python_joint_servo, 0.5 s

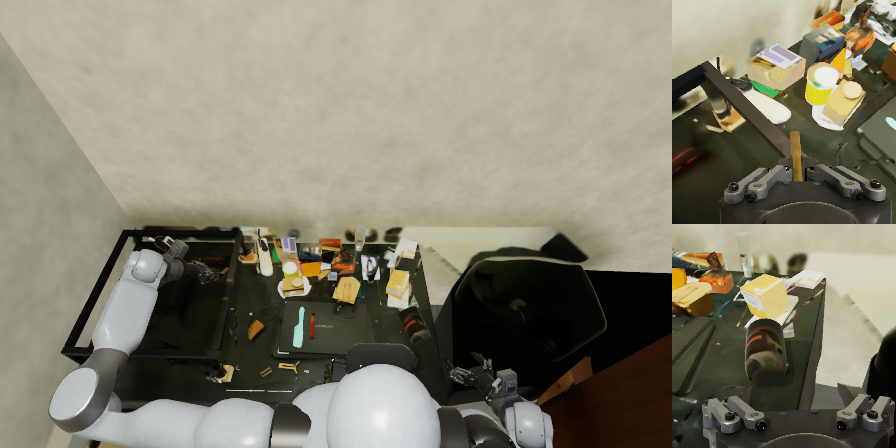R joints -118 72 70 135 24 -33 -37, 291 -328 163, 77 22 -60, 25 -97 -3, 90. L joints 0 -10 34 -75 -44 32 56, 542 459 226, 42 -42 -81, -66 -75 5, 9. Camera -99 58 1276, 64 0 -77, 1 -100 0
right.servo_j([-2.053, 1.253, 1.229, 2.359, 0.425, -0.581, -0.649])
right.gripper.move(0.090)
left.servo_j([0.008, -0.175, 0.601, -1.316, -0.775, 0.555, 0.981])
left.gripper.move(0.009)

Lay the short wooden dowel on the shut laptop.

left.servo_j([0.042, -0.266, 0.591, -1.543, -0.689, 0.582, 0.989])
left.gripper.move(0.000)
